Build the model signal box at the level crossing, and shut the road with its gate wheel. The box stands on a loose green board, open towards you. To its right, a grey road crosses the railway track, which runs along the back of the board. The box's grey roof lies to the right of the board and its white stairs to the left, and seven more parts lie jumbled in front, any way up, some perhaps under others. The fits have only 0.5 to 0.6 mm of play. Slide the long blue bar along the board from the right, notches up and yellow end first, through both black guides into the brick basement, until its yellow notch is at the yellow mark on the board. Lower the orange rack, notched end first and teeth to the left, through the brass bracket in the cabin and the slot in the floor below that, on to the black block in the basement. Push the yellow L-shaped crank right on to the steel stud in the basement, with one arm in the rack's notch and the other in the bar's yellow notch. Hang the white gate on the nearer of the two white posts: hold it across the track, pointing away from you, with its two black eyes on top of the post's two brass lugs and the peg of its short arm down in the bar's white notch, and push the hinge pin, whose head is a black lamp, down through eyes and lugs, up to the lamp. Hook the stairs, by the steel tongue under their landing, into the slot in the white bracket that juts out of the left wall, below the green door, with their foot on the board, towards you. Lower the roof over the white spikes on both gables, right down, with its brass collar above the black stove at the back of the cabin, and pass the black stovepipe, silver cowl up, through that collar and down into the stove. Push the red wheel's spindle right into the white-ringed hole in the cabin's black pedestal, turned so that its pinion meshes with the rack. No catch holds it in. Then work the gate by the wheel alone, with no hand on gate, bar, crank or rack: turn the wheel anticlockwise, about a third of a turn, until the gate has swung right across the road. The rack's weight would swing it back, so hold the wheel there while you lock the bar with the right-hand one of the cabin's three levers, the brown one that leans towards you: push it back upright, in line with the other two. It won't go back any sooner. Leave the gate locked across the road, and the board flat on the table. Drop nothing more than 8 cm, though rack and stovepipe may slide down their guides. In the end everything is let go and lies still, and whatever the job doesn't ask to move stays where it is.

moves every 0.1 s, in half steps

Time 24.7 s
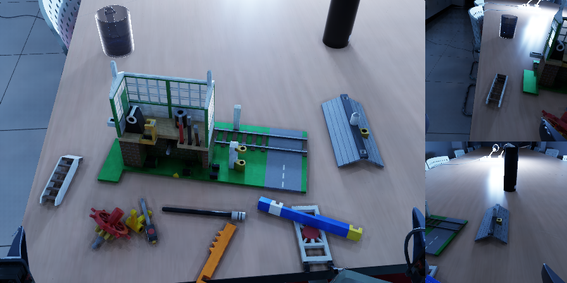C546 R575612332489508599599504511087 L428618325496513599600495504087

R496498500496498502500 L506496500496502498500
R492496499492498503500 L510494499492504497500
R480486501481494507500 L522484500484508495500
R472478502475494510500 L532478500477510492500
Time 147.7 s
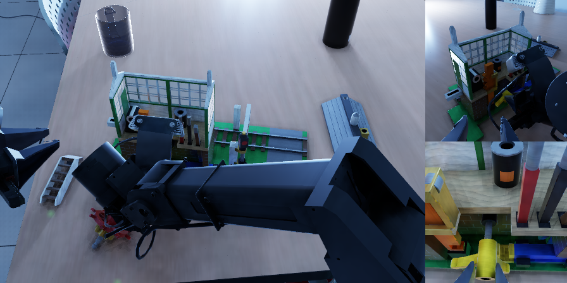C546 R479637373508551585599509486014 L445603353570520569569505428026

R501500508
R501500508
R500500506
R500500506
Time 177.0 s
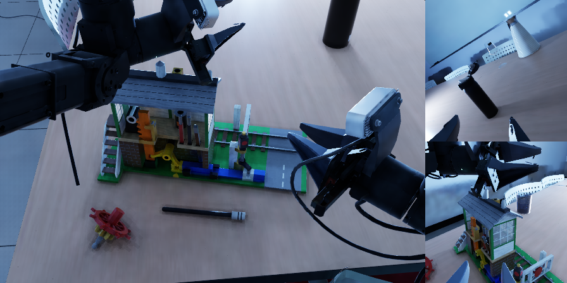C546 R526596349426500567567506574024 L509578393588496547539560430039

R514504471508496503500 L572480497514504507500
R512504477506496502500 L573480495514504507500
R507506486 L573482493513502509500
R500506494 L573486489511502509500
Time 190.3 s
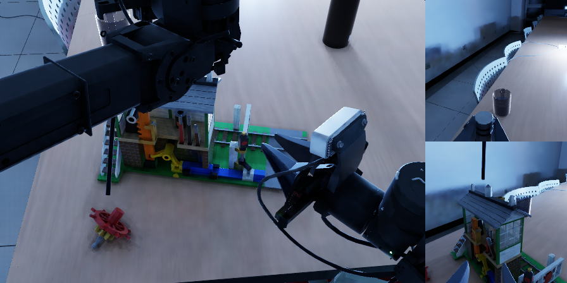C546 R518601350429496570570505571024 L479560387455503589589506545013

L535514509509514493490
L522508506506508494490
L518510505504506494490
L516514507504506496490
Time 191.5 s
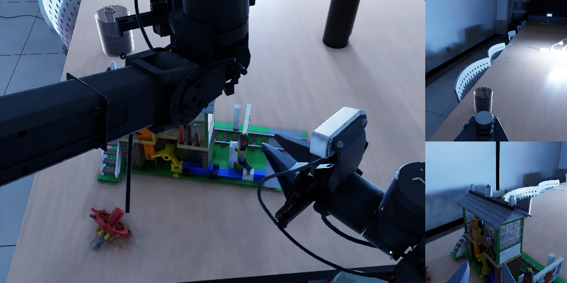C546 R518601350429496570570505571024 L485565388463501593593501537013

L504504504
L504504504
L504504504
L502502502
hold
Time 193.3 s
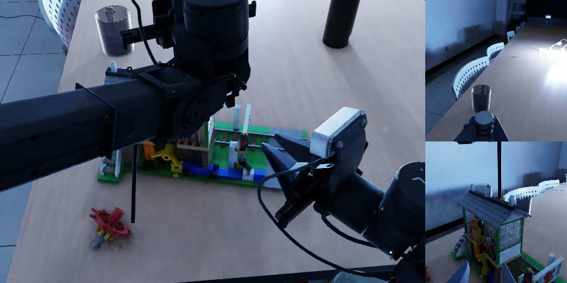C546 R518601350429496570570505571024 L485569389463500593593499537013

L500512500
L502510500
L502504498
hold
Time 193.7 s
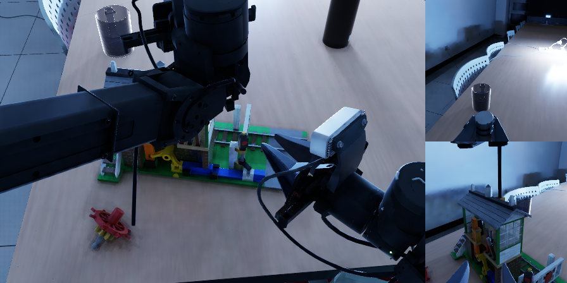C546 R518601350429496570570505571024 L485570389463500593593499537013

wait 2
L500508498
L502512498
L502524500
L502534500
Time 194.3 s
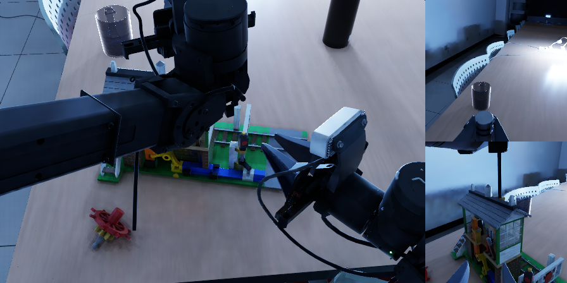C546 R518601350429496570570505571024 L485574389463500593593499537013

L502544502
L500542502
L500540502500500498490
L500536502
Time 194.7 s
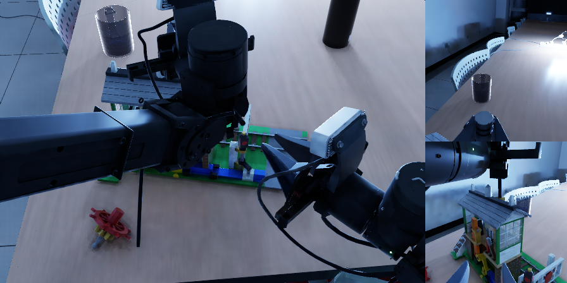C546 R518601350429496570570505571024 L485582389463501593593500537013

L500524502
L500520502
L500520502500500498490
L500522502
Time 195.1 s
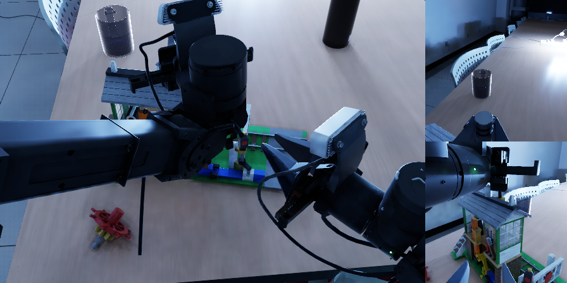C546 R518601350429496570570505571024 L485587389463501593593500537013

L500516502
L500512502
L500512502
L500512502
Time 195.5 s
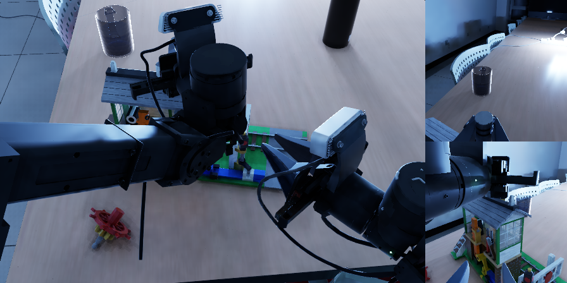C546 R518601350429496570570505571024 L485589389463502593593500537013

L500512500
L500510500
L500508502
L500506502
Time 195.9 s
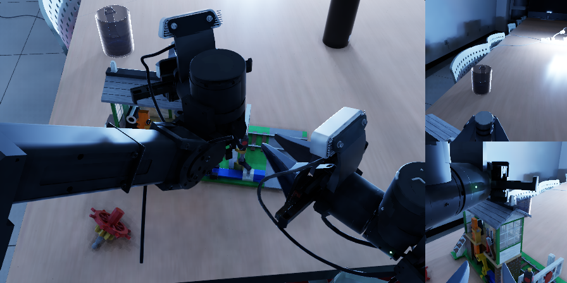C546 R518601350429496570570505571024 L485591389463501593593499537013

hold
hold
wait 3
R500500500502500500505 L502502500498502500514
R500500500502500500505 L502502500498502500511
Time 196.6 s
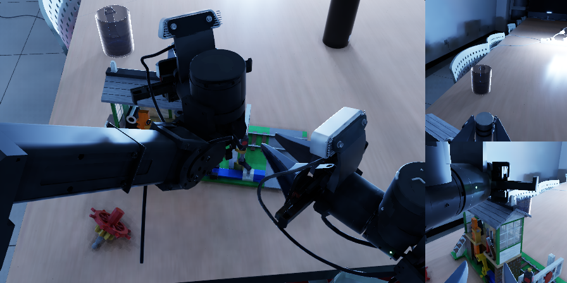C546 R518601350429496570570505571027 L485591389463502593593499537019

L500502500498500502508
hold
hold
hold
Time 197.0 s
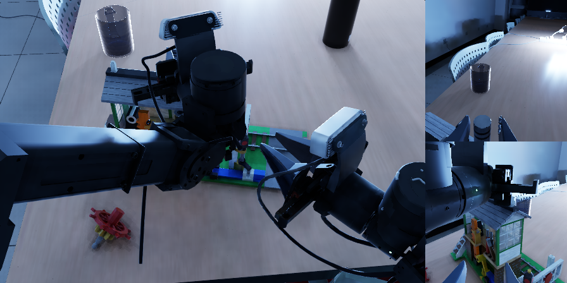C546 R518601350429495570570505571028 L486592389464502593593499536023

R493506491500496498500 L500498494
R483512485 L503498488
R466520467502492496500 L510496475
R455526455502490494500 L515492463
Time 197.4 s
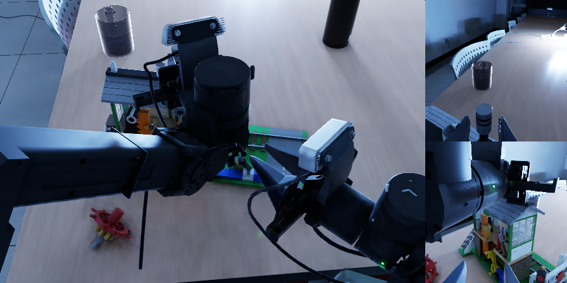C546 R515603347427496568568503573028 L486593387463503593593501537023

R465518461502490496500 L512486467
R469518462504492496500 L510482473500506500500
R463522451504490496500 L508482473496510502500
R458526443504488494500 L514480471494512504500
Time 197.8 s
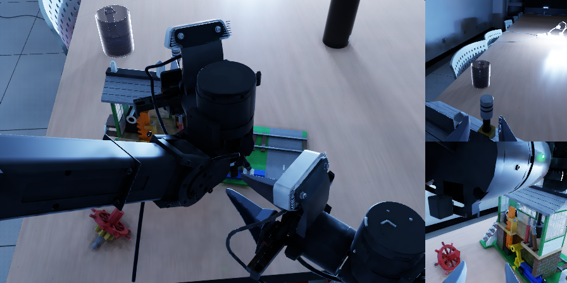C546 R506608336421498561561500579028 L488590381466504594594502534023

R476512466504494496500 L513488481496510504500
R481512464504494496500 L509492487492514505500
R475518452504492496500 L507490486487518507500
R466526437504488494500 L507482484486522505500
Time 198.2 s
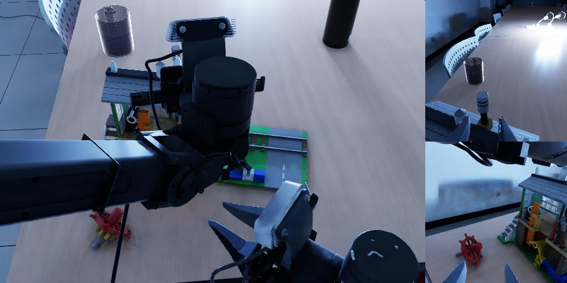C546 R500612327417499556556496583028 L490588378475508596597507525023

R481512462504494498500 L505490490490514503500
R487512461504494498500 L503498486486514505500
R482516447506490496500 L501500480482518505500
R477522434506486494500 L500494474482522505500
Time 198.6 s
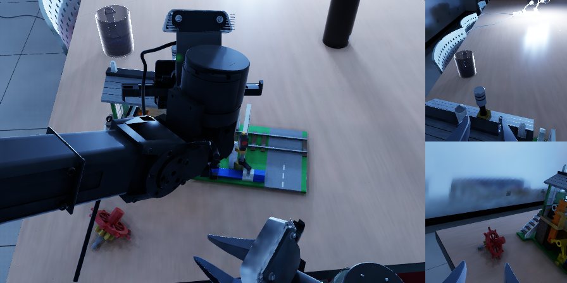C546 R496616317413500550549492587028 L490586374485517597598512513023

R470526444505492492500 L495500464476524504500
R461532451503496488500 L492508451469526506500
R451536486499504482500 L488514443468526506500
R445540518498512478500 L484520441468524504500
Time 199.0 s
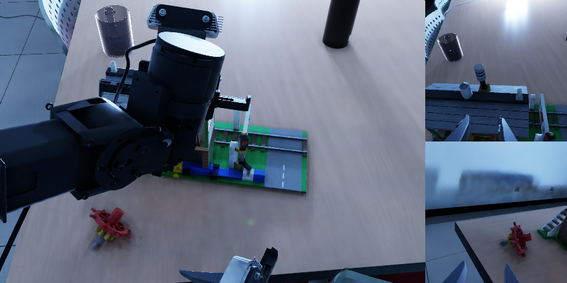C546 R487621310412506548547487587028 L488587365500534594599515494023

R458538523495512480500 L487518453474516502500
R462540527494514477500 L487516455476512502500
R453538537494518475500 L485518453476512500500
R457538535496516476500 L485512455480512501500
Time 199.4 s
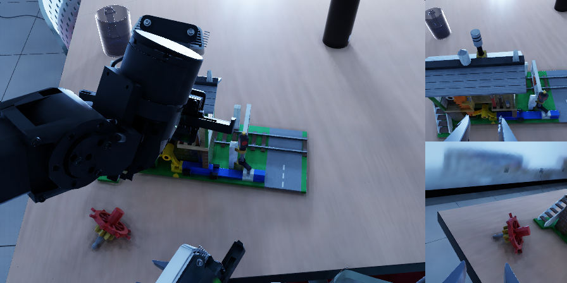C546 R479626315418516555553483583028 L486589357507547588598515484023

R459540537496518472500 L489510465484508501500
R455538541496522468500 L490512471486506501500
R470528528496516476500 L493508481492504499500
R476530526496516472500 L497502492
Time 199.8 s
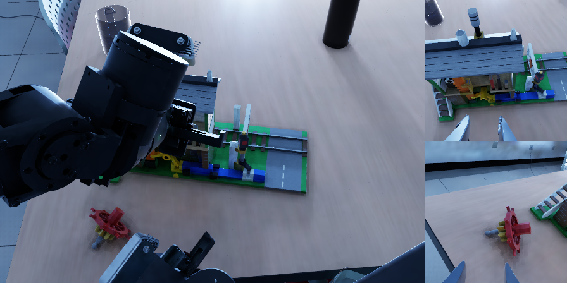C546 R470631323429531564558475577028 L484591352511555583597513479023

R467526534498520468500 L498500498
R478518522500514476500
R486520521500516472500
R482514525502518470500
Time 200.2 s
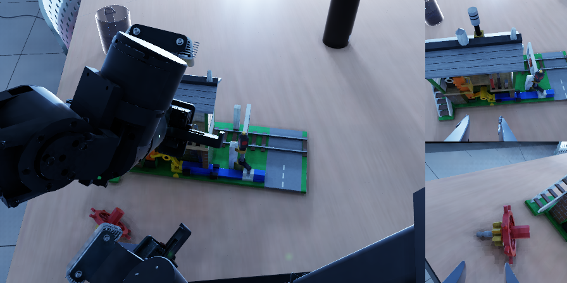C546 R464634328442541571561465571028 L484591352511555583597513479023

R485508517502514476500
R493508516502514474500
R493502518504514474500
R495500516504514476500
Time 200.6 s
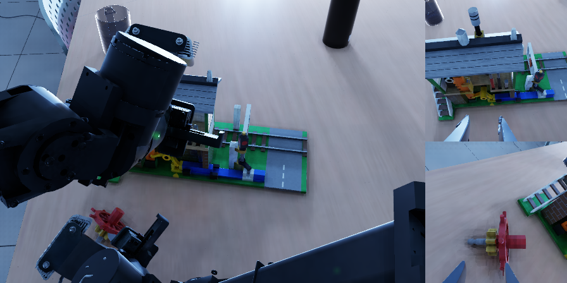C546 R461634331454546576561455565028 L484591352511555583597513479023

R501502508501510482500
R504500506503508484500
R499494510503510484500
R499492510505510480500
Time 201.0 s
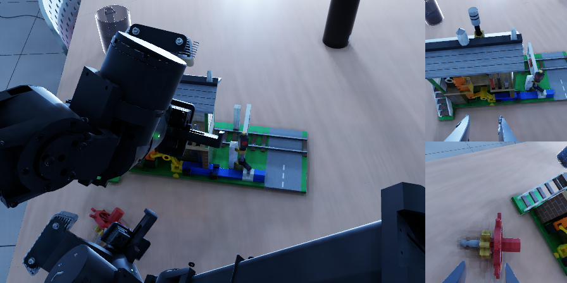C546 R460633332463549579559447561028 L484591352511555583597513479023

R504494506503508484500
R506496504503506486500
R504494506503506488500
R504496504503506492500
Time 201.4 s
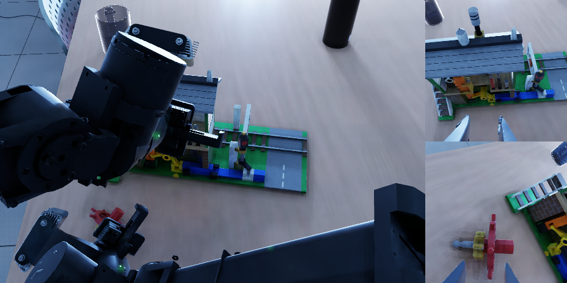C546 R459632333469550581557442558028 L484591352511555583597513479023

R506498502500504494500
R504500500
hold
hold
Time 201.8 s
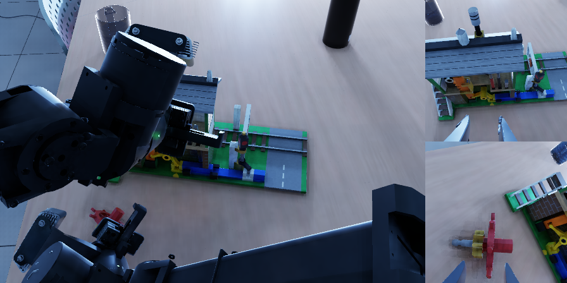C546 R459632333470550581556441558028 L484591352511555583597513479023

R504498502
hold
hold
hold
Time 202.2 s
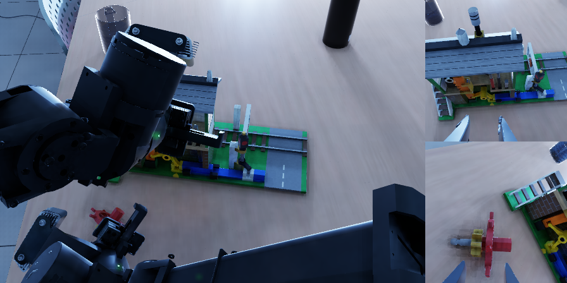C546 R460632334471550581557441557028 L484591352511555583597513479023

R497504510
R495510518
R490516527502500502500
R488518529
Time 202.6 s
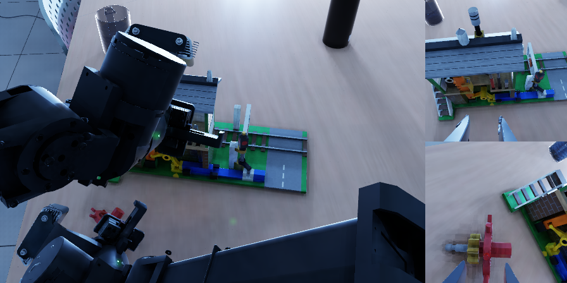C546 R459634337472550582558440556028 L484591352511555583597513479023

R486514525
R487510519
R487508515
R489508513
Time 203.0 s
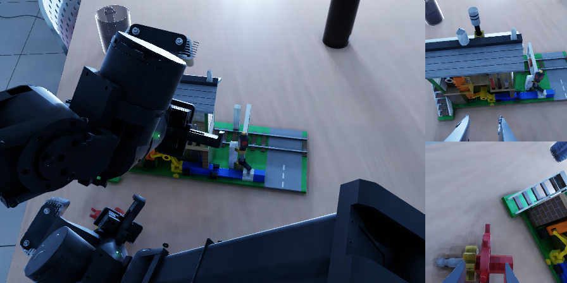C546 R458637341472549582558441556028 L484591352511555583597513479023

R491506513
R491506511
R491504507
R492504505
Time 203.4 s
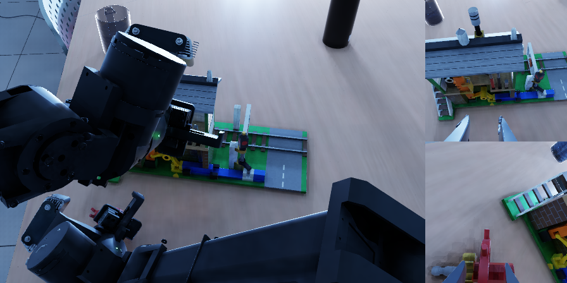C546 R457638343472550582558441556028 L484591352511555583597513479023

R493504508
R494502506
R494500502
R494500500
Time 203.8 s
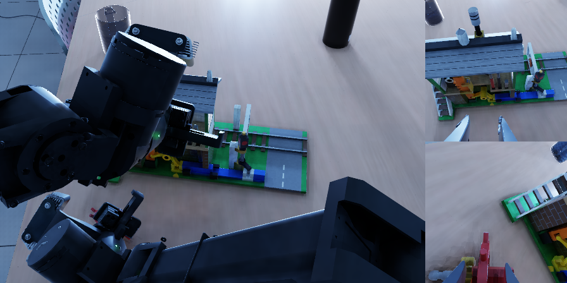C546 R457638344472549582558441556028 L484591352511555583597513479023

R496500500
R496500500
hold
hold
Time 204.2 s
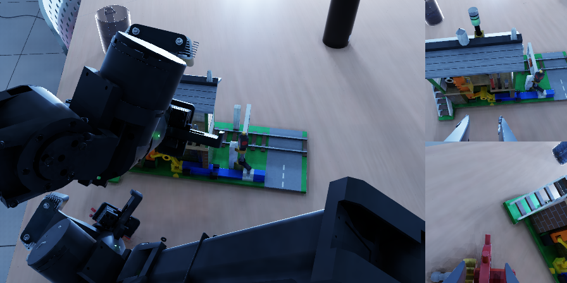C546 R456638344471550582558441556028 L484591352511555583597513479023

hold
hold
R500500498500500500472 L500500500500500500511
R500502498500500500472 L500500500500500500511
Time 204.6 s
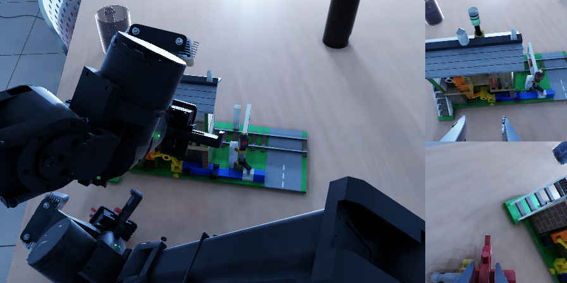C546 R456638344471550582558441556011 L484591352511555583597513479030

R500502498500500500486 L500500500498500500506
R500500500500500500494
R500500500500500500494
R500500498500500500494
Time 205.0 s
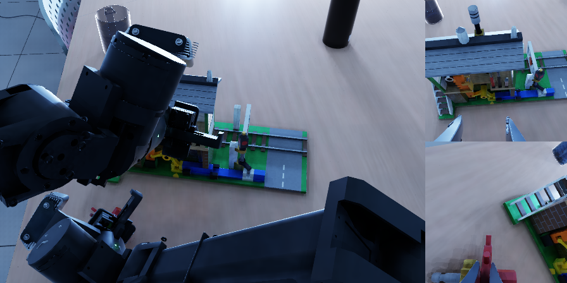C546 R456638344471549582558441556007 L484591351511555583597513479034

R500496500
R500494500
R500478500
R500462500
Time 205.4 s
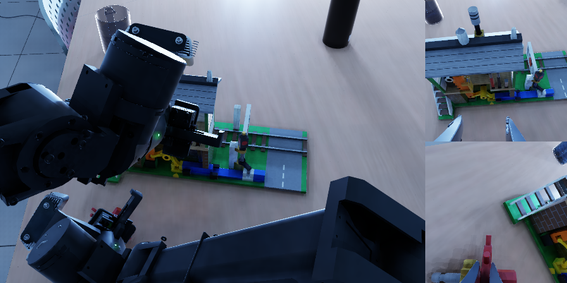C546 R456638344471550581557441557007 L484590352511555583597513479034

R500448498504496496494
R498436498510492495494
R499446492517486489494
R503458488521482484494
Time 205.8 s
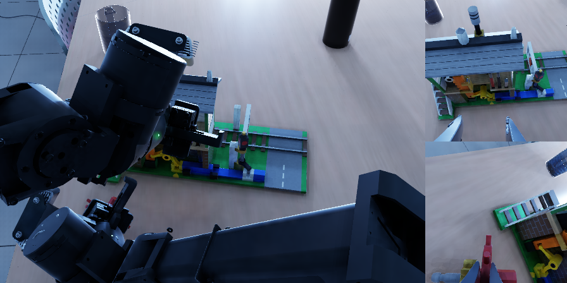C546 R457631342468548582549434557007 L484591352511555583597513479034

R505468486528480480494
R507466488530480480494
R509462489532480480494 L500502496498504502500
R509460487534482480494 L500506494496506504500
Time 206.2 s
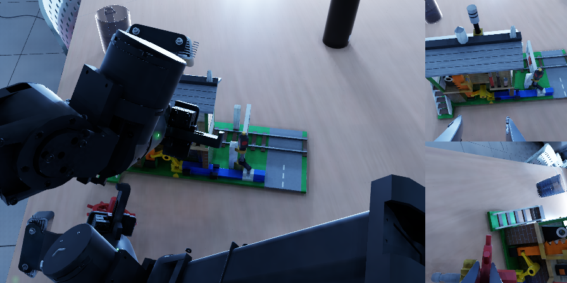C546 R459629339463540584529419551007 L484591351512556582597513478034

R511460485534482480494 L501510488487512507500
R513460485534484480494 L499512482483518509500
R517458485534486480494 L498518474477524512500
R519458483536486481494 L496522466473528514500
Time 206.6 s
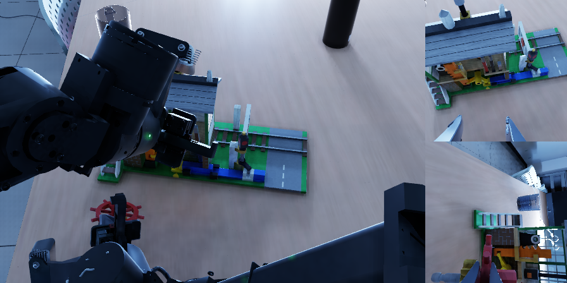C546 R461626336458531585512409539007 L484593349516564575594514468034

R523458482536488479494 L497520460471528512500
R525458484536488479494 L495522454469530510500
R527458482536490479494 L494518449469530508500
R529460482536492481494 L494514445468530506500
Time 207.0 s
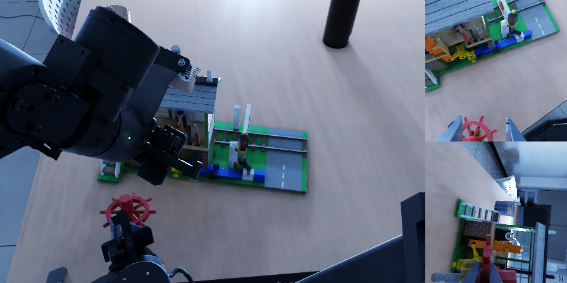C546 R467622331454519587492402517007 L482596340525580555585510448034

R534460480536492479494 L492508441468528504500
R536458481536494479494 L493508437468530502500
R536458481534496480494 L492506441472526502500
R533462482531496484494 L496502450476522500500
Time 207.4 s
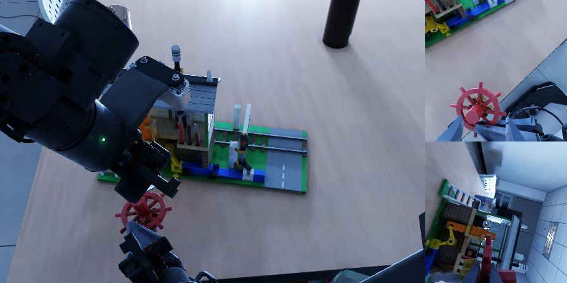C546 R474617327452509587476403496007 L481596330531588535576499435034

R527468488525498488494 L497500462482516499500
R521472491521500491494 L498502474488510499500
R517474491517500493494 L497502482492508499500
R517478491512500495494 L499500488494506500500
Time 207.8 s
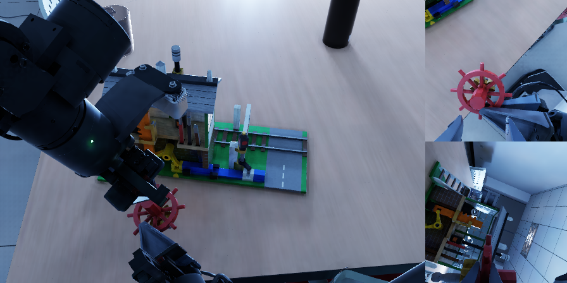C546 R479615326452503588468406485007 L480596326534590528572494431034

R515478493512500497494 L501498488494506500500
R512480495510500497494 L501500490496504500500
R512482495510500497494 L501502492
R513482493510500497494 L500502494
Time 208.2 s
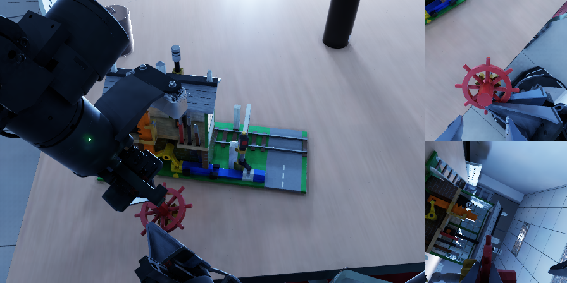C546 R481613325452500587464409480007 L480595326534590526571493430034

R508484495508500499494 L500502494
R504484498 L498502494
R502488500 L498502494
R500490500 L500502496
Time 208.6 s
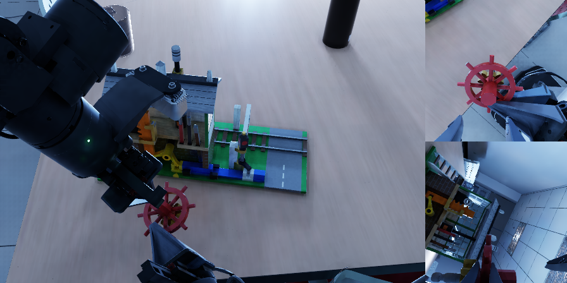C546 R482613324452498587463410477007 L480595325534590525571493430034

R500490500
R500490500
R500492500
R500494500
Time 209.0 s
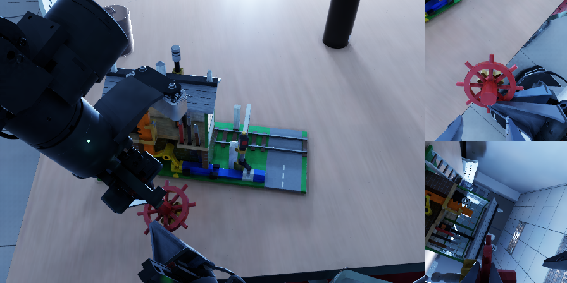C546 R482612324452497587464410477007 L480595325534590525571493430034

hold
hold
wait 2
L504510502
L508518505
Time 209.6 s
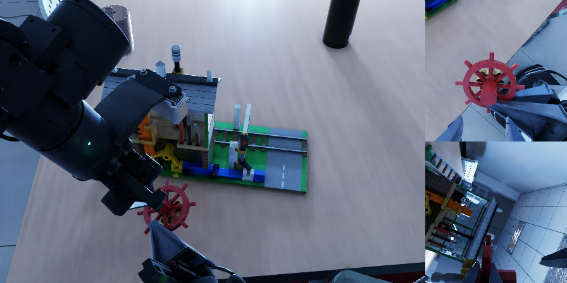C546 R482611324452497587464410477007 L480596325534591525571493430034

L513524509500502498500
L515526511
L515524511
L513516511
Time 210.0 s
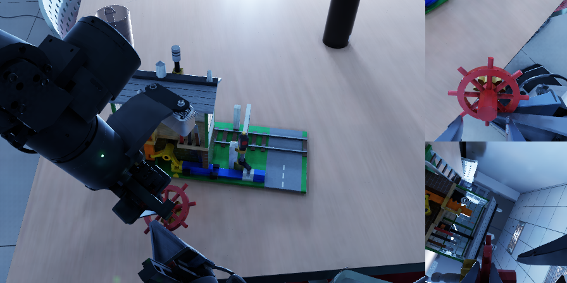C546 R482611324452497587464410477007 L482602326534591523570492429034

L511512509502502498500
L510512507
L510512507
L512512507
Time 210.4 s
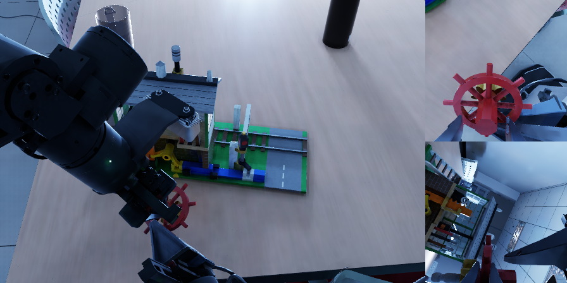C546 R482611324452497587464410477007 L483605327534591523570492429034

L510508507
L508506507
L508504507
L506502504
